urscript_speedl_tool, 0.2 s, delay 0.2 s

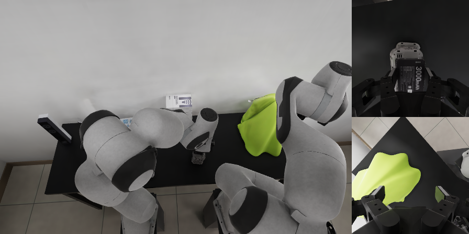R 470 778 438, 2 100 2, -65 3 -76, 85. L 95 1020 429, -6 100 -1, -99 -6 10, 46. Camera 1129, -2 85 52, 100 2 0

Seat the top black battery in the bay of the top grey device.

speedl(in_tool([0.000, 0.000, 0.000, 0.00, 0.00, 0.00]), a=5) # right
rq_move(0) # right
speedl(in_tool([0.002, -0.001, 0.000, 0.00, 0.00, 0.00]), a=5) # left
rq_move(239) # left
